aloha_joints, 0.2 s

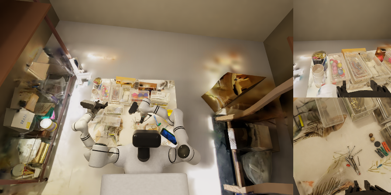R joints 79 113 -117 -63 -121 -95 178, 320 8 90, 1 4 -100, 92 -40 -1, 21. L joints -10 -114 45 114 130 90 -151, 421 330 208, 78 -22 -59, -24 -97 4, 64. Camera -122 6 1365, 46 -2 -89, 0 -100 2
[-0.181, -1.985, 0.780, 1.983, 2.269, 1.579, -2.641, 1.00, 1.376, 1.970, -2.042, -1.095, -2.104, -1.660, 3.106, 0.33]

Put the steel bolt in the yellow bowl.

[-0.181, -1.985, 0.780, 1.983, 2.269, 1.579, -2.641, 1.00, 1.445, 2.006, -2.063, -0.949, -2.089, -1.605, 2.901, 0.31]
